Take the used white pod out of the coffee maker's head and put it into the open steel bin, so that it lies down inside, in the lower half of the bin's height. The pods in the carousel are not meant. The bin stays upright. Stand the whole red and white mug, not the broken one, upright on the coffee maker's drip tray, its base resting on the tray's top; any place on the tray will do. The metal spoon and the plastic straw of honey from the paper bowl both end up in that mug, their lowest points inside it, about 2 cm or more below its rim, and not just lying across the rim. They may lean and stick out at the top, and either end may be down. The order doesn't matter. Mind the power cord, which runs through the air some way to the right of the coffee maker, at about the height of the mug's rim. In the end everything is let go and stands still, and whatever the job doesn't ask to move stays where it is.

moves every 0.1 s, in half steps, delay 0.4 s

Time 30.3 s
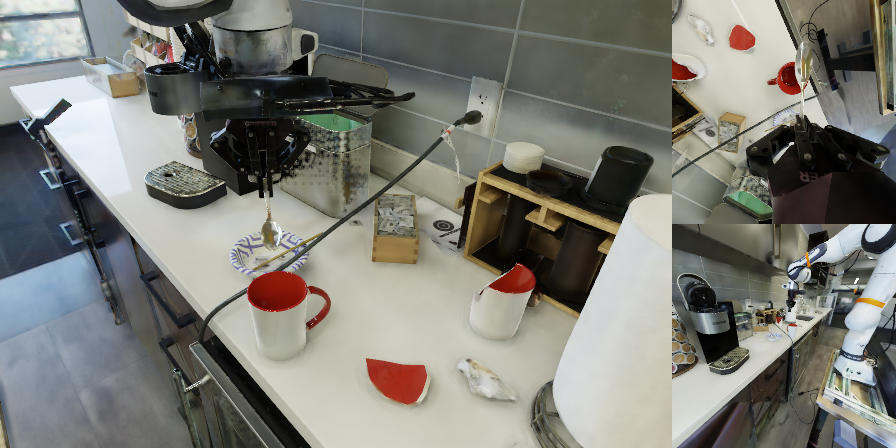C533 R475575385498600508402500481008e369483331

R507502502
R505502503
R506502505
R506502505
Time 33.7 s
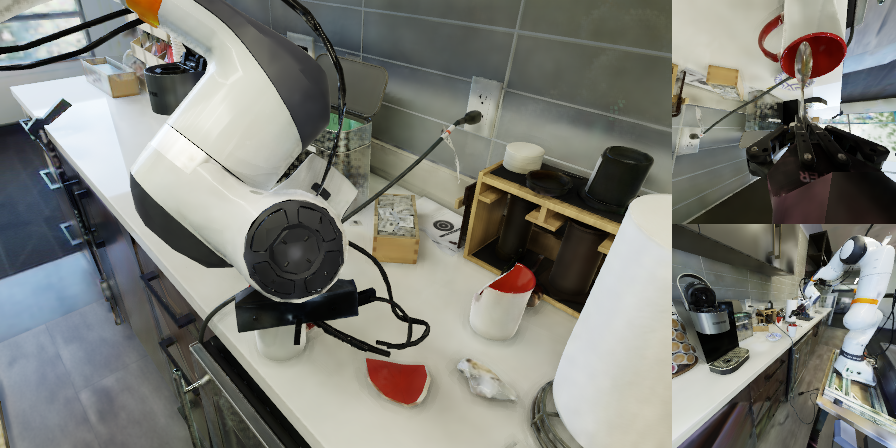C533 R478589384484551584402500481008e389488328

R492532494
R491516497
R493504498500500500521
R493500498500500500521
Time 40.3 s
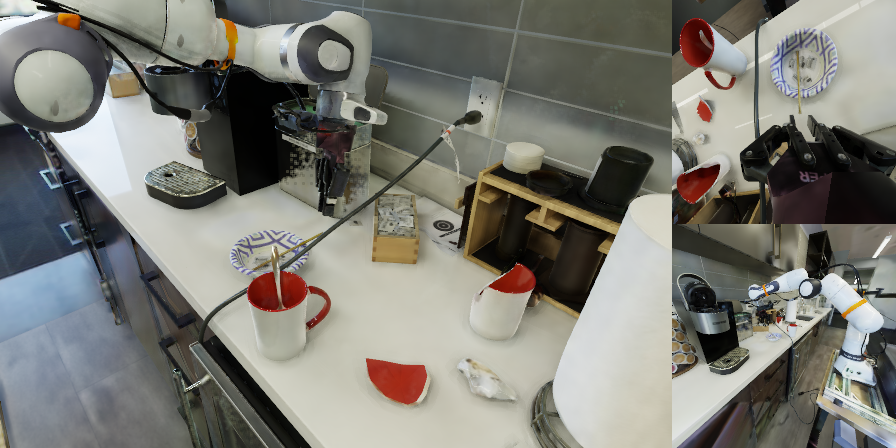C533 R494613432487594469466525591028e414531376

R497500497
R497498499
R497496499
R500496500
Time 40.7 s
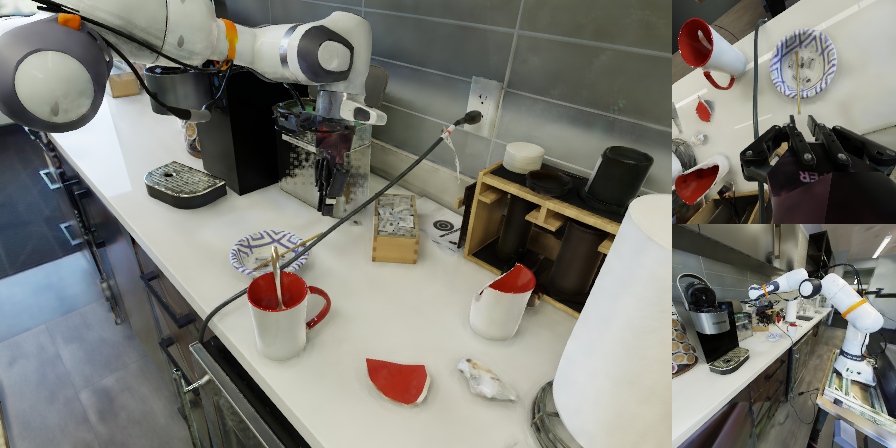C533 R494613432486594469466525591028e414531376

hold
hold
hold
hold
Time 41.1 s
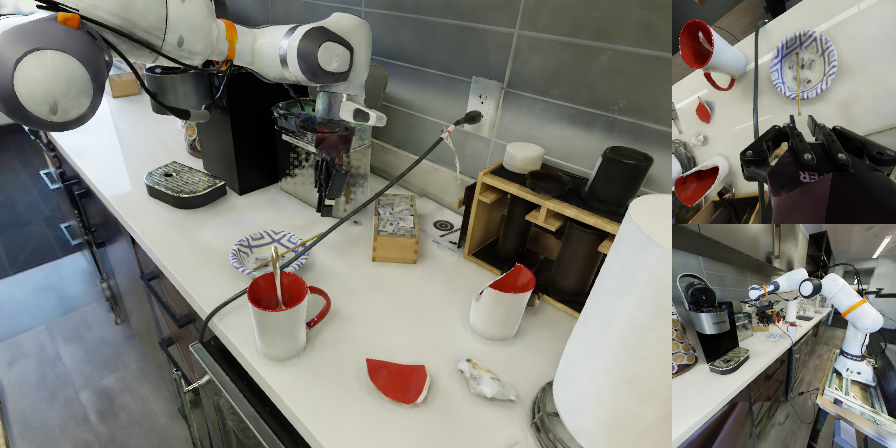C533 R494613432486594469466525591028e414531375

R503502501
R503502501
hold
hold
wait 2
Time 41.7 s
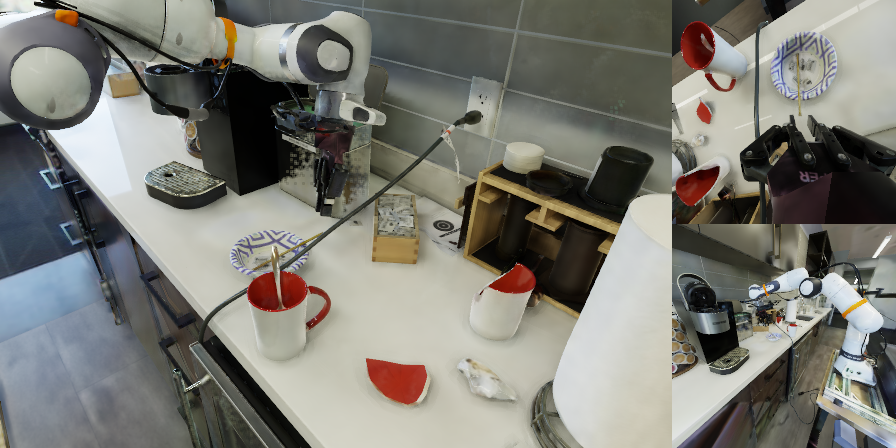C533 R493613432486594469466525591028e414530375

R492520494
R482540489
R476560483500498500500
R469570476
R471560476
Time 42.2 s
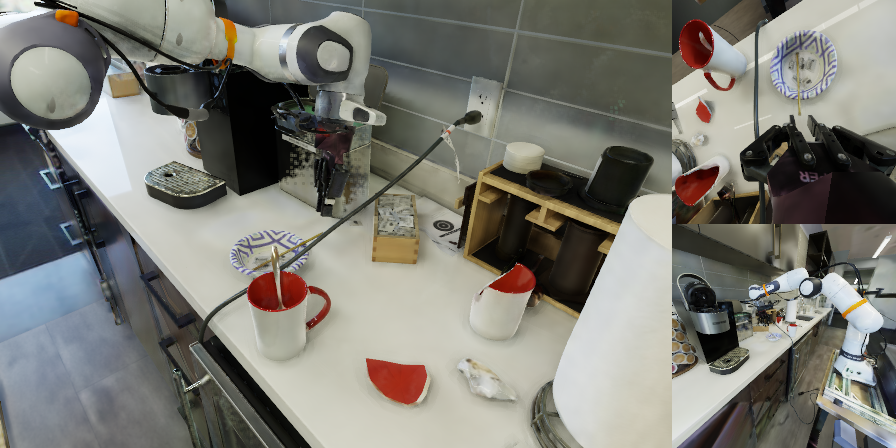C533 R494613432486594469466525591028e414530375

R476546478
R484528482
R489516487
R493506492
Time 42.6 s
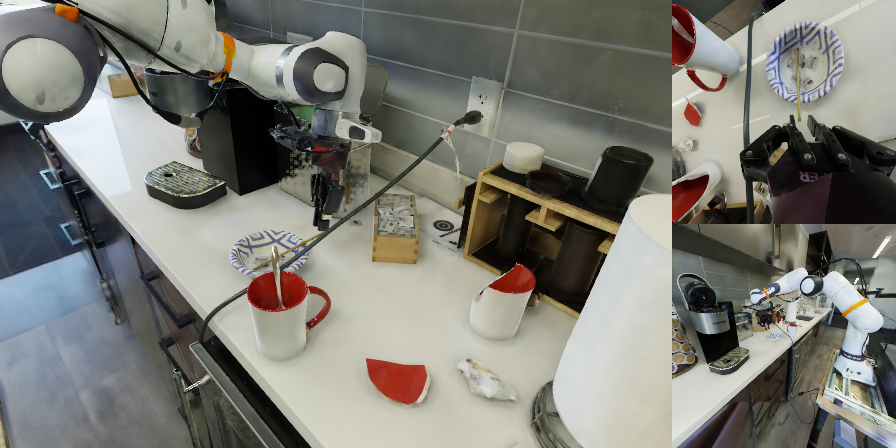C533 R492622430487594470465524590028e413528374

R496500495
R499498496
hold
R499498498499502498472
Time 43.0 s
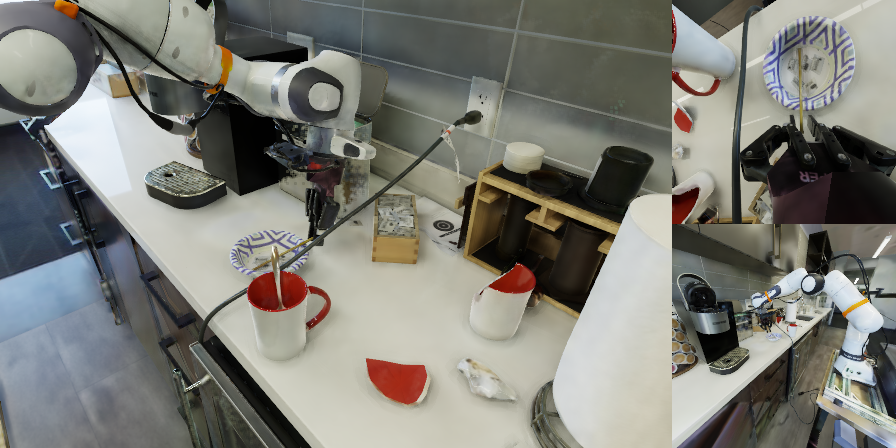C533 R489628428486594469464524590028e413526374

R500500500499502498472
R500500500499502498474
R500500500499502498484
R500500500499500498494
